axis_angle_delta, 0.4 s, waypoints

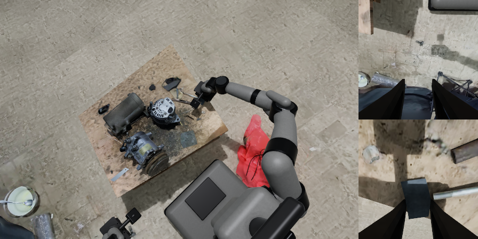R 477 -334 12, 1 1 -100, 98 18 1, 32. L 259 361 159, 1 0 -100, -100 -1 -1, 37. Camera 196 99 1160, 23 -21 -95, -68 -73 0

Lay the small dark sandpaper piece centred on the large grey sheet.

right position: -0.7 0.1 1.9; rotation: 0.08 -0.94 0.33 0.1; gripper: 2.7
left position: 0.0 0.0 0.0; gripper: 3.8
